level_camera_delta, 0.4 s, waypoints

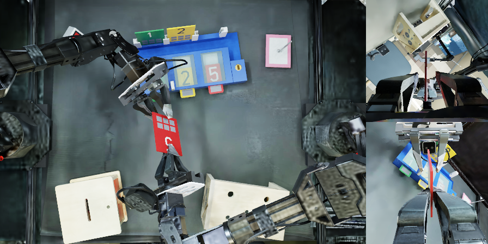R -17 645 -34, -14 44 89, 66 -63 41, 3. L -32 677 42, 60 12 -79, 66 -63 40, 25. Camera 853, 2 100 5, 100 -2 0

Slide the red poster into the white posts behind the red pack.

R499500500500500500497 L493498507501500500503
